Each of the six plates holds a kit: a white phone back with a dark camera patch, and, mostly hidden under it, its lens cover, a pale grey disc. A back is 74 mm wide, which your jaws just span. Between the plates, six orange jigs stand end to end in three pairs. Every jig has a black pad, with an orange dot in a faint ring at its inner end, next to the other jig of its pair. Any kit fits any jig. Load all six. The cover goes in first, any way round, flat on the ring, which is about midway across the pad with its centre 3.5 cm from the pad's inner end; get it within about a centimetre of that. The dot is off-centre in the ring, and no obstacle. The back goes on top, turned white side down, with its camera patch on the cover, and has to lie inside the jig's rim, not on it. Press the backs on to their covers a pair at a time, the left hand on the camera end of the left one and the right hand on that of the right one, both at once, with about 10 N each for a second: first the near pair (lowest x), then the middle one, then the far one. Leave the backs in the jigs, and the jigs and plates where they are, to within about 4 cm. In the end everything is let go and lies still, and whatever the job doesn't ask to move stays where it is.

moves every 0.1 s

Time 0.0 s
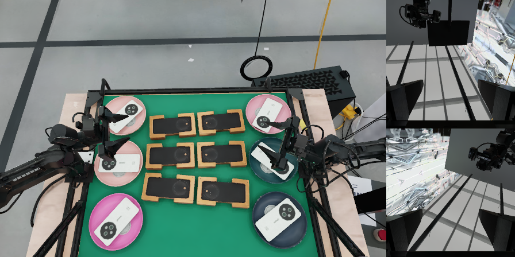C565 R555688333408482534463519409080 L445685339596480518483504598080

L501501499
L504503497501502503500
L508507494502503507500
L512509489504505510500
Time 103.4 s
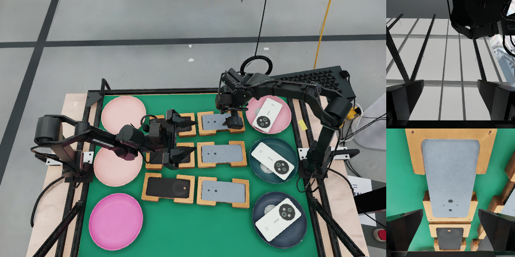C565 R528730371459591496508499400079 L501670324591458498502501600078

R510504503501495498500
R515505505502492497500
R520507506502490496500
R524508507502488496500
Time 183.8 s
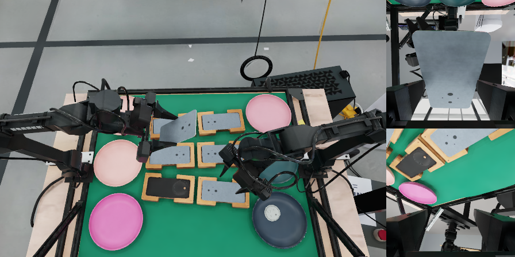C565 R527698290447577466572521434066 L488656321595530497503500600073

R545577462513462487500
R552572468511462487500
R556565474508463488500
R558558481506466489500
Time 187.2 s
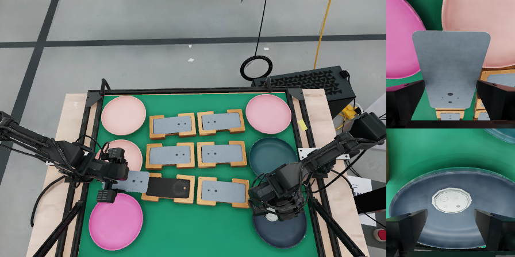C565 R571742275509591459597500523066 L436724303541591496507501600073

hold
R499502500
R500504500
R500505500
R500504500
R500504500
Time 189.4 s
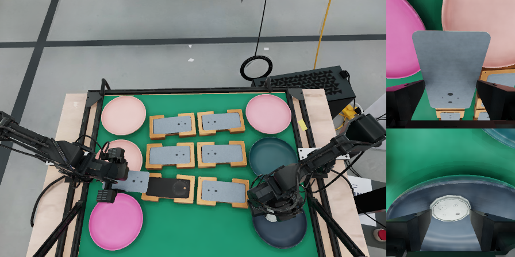C565 R571745275509591459597500523053 L436724303541591496508501600073

R500489500
R500478500
R500472500
R501473500
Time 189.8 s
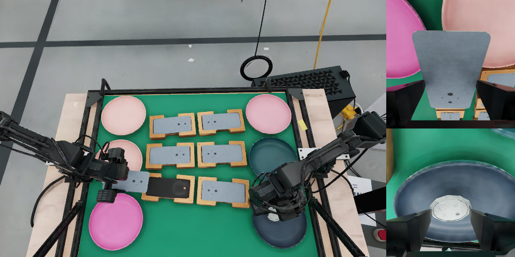C565 R571737275509591459597500523053 L436724303541591496508501600073

R500483500
R500494500
hold
hold
R495500500500502500490
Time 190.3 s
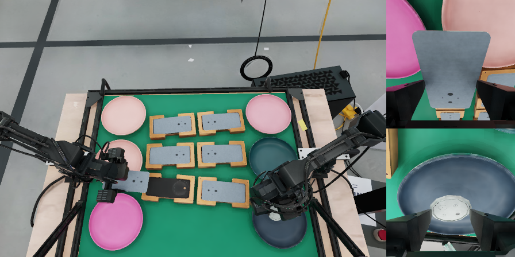C565 R570734275509591459597500522053 L436724303541591496508501600073

R484498499501507500490
R469495498502514500490
R453493499502520500490
R439493502503526500490
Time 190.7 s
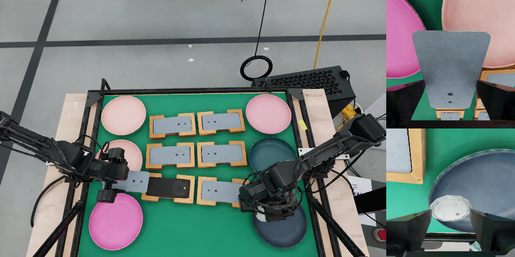C565 R556733275501592461600500501053 L436724303541591496508501600073

R429494506503531500490
R422495511502535500490
R418497516501537501490
R417501522500538501490
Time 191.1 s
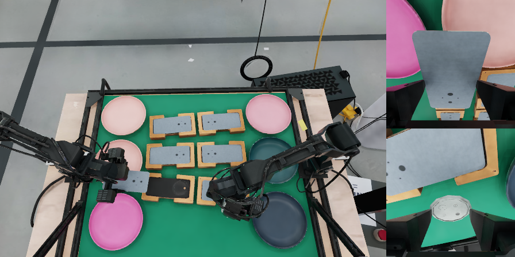C565 R525732279483593468589501455053 L436724303541591496508501600073

R419504527499537502490
R424506531498536502490
R432507533497534502490
R442508532497530503490
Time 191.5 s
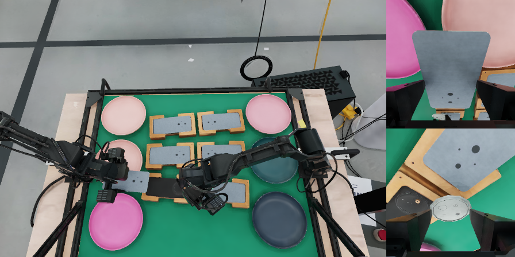C565 R499734289469592477561501421053 L436724303541591496508501600073

R454508529497525503490
R466507524498519502490
R481504514499511501490
R492502505499504500490
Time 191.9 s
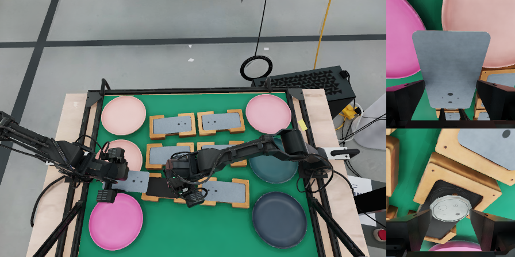C565 R484737299461591485537500407053 L436724303541591496508501600073

hold
hold
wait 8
R501502499
R500504500
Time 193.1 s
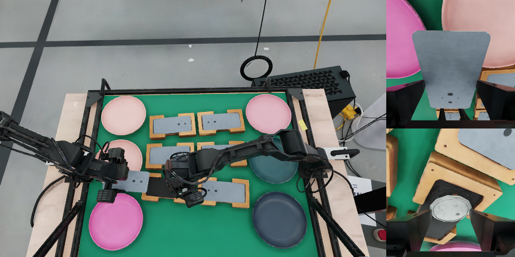C565 R484738299461591485537500407053 L436724303541591496508501600073

R500505500
R500503500
R501504500
R500503500
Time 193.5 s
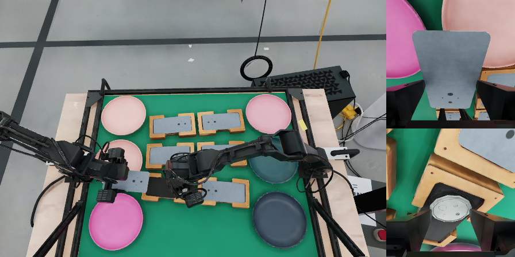C565 R484739299461591484537500407053 L436724303541591496508501600073

R500505500
R500504500
R500503500
R500503500
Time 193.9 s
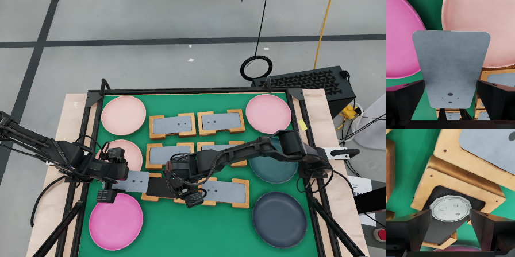C565 R484741299461591484537500407053 L436724303541591496508501600073

R501503500
R500500500
hold
hold
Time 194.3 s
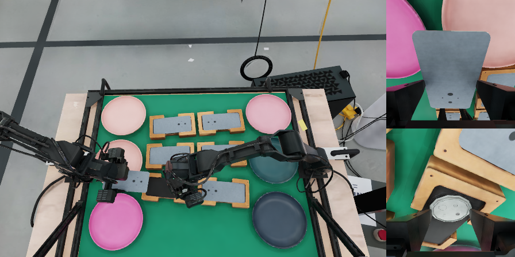C565 R484741299461591484537500407053 L436724303541591496508501600073

hold
hold
R500501500500500500514
R500501500500500500508
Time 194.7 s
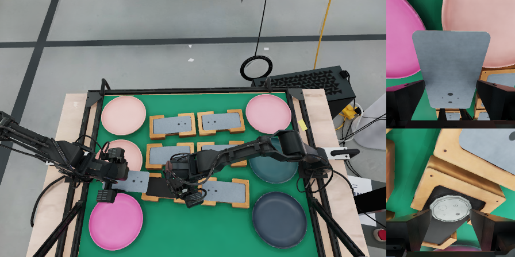C565 R483741299461591484537500407057 L436724303541591496508501600073

R501501500500500500506
hold
hold
hold
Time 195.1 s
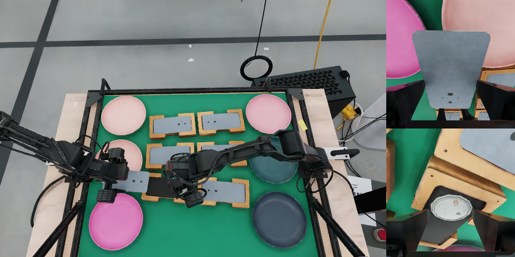C565 R483741299461591484537500407060 L436724303541591496508501600073

R500491500
R500482500
R509476500500500500460
R519475500500500501460
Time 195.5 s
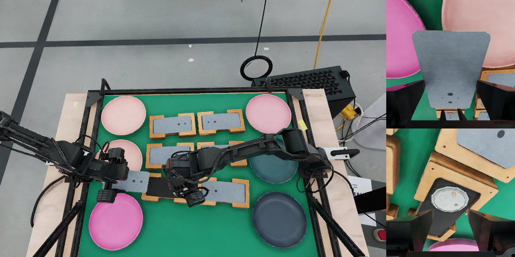C565 R486734299462591484537500407038 L436724303541591496508501600073

R514485500500500501460
R504495500500500500472
R499498500500500500485
hold
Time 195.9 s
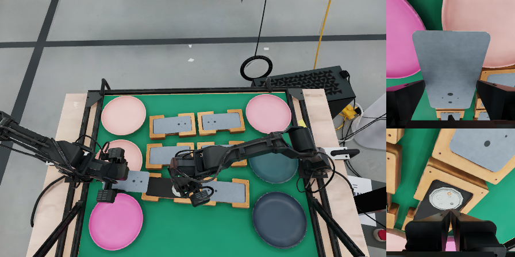C565 R489732299462591484537500407000 L436724303541591496508501600073

hold
R502500499500502500500
R511503497500507499500
R523508495500513498500
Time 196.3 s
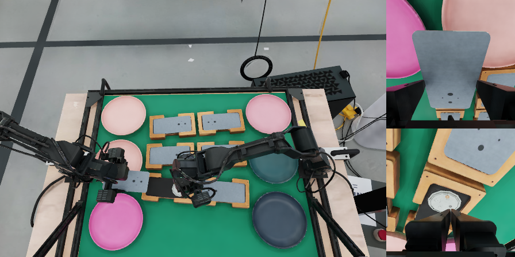C565 R492733298462591487531499405000 L436724303541591496508501600073

R532511494500518498500
R538512495500520498500
R541513497500521498500
R539512499500520499500
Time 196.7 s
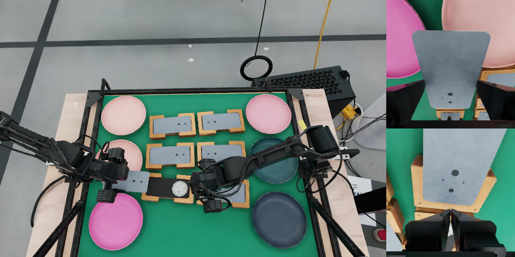C565 R507737296462593498505500400000 L436724303541591496508501600073

R531509500500516501500
R520506501500510501500
R508502501500504501500
hold
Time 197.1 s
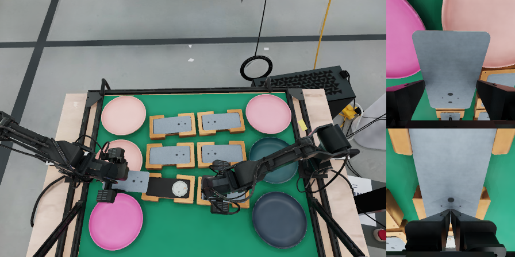C565 R514739297462592503493500400000 L436724303541591496508501600073

hold
hold
hold
L503500499
L514500496
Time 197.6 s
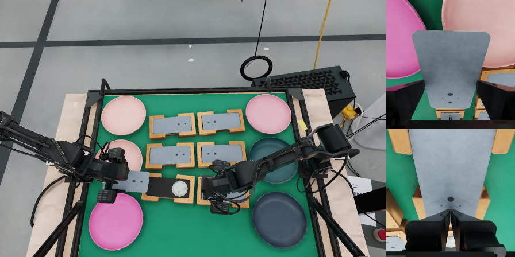C565 R514739297461592503493500400000 L437724303541591496507501600073

L529501494
L542504492
L551510492
L555515493
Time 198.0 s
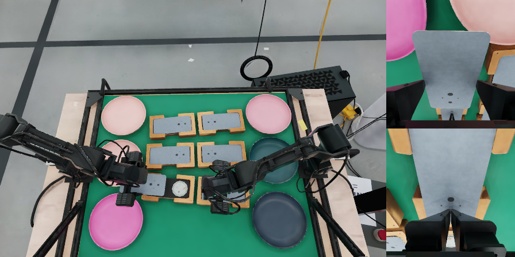C565 R514739297461592503493500400000 L454727300541591496507501600073

L554520496
L548524498
L538522500
L523515500
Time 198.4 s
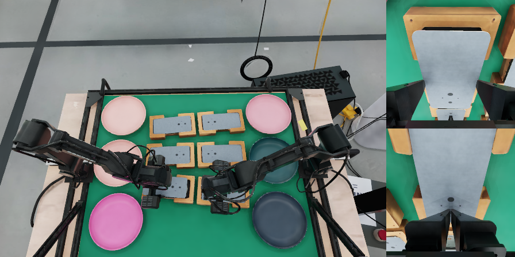C565 R514739297461592503493500400000 L472736300541591496507501600073

L509506501
L502502500
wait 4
L499502500
L501503500
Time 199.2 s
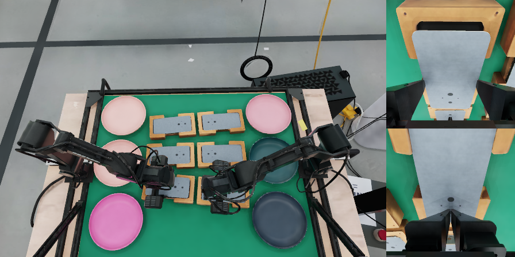C565 R514739297461592503493500400000 L473737300541591496507501600073

L500505500
L500505500
L499504500
L500503500
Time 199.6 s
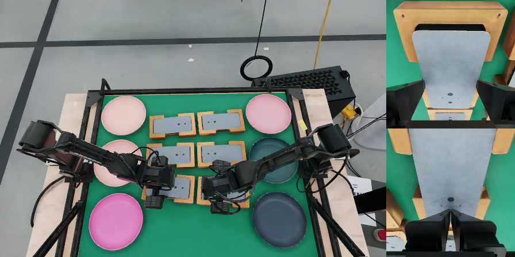C565 R514739297461592503493500400000 L473739300541591496507501600073

L500504499
L500505499
L500504500
L500504501
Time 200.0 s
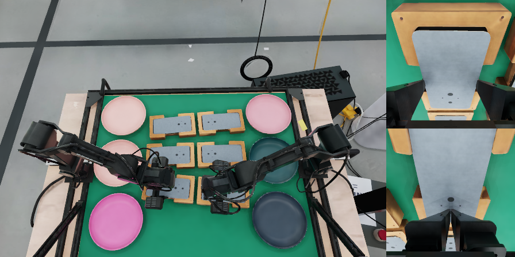C565 R514739297461592503493500400000 L473740300541591496508501600073

L500503501
L499504500
L500503500
L500500500
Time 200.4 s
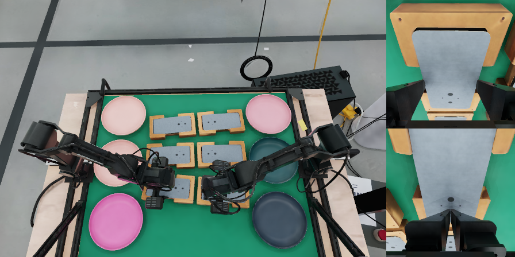C565 R514739297461592503493500400000 L473741300541591496508501600073

L500500500
L500500500
L499499501
hold
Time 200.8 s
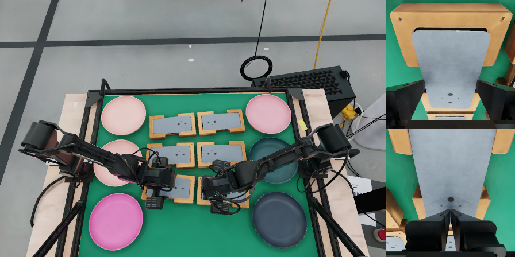C565 R514739297461592503493500400000 L473741300541591496507501600073

L499500500500500500514
L500500500500500499507
L500500500500500499506
hold
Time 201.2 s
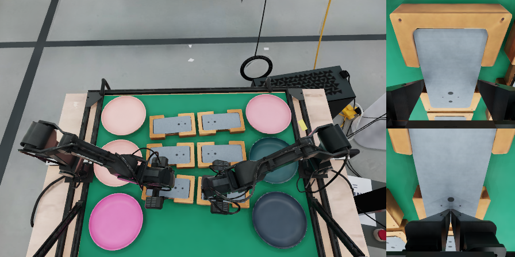C565 R514739297461592503493500400000 L473741300541591496507501600078

hold
hold
L500491501
L500482500
L500480500500500500460
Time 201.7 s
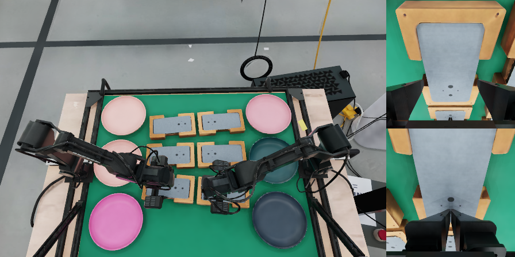C565 R514739297461592503493500400000 L473737300541591496507501600079

L500483500500500500460
L500491500500500500460
L500497500500500500460
L501500500500500500465
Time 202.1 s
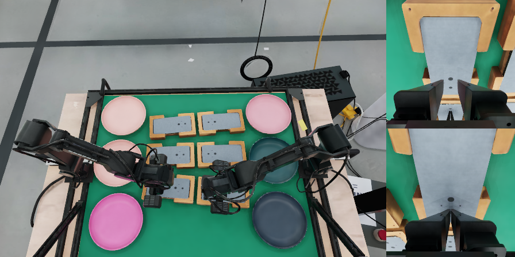C565 R514739297461592503493500400000 L473733300541591496508501600010

L501500500500500500481
hold
hold
hold
L508502499
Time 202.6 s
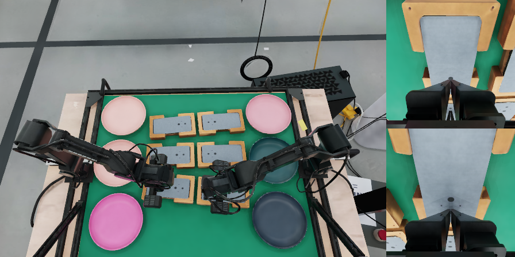C565 R514739297461592503493500400000 L473733300541591496508501600000

L524509498500499502500
L537517496500499503500
L533516497
L515509499
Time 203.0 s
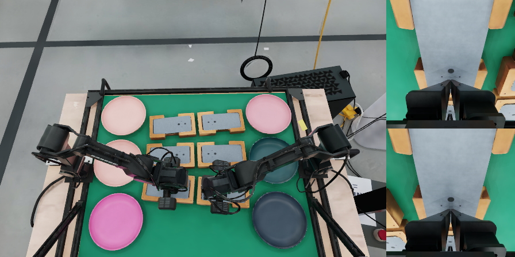C565 R514739297461592503493500400000 L485739299539592496507501600000

L504502500
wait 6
R499501500 L500502500
hold
hold
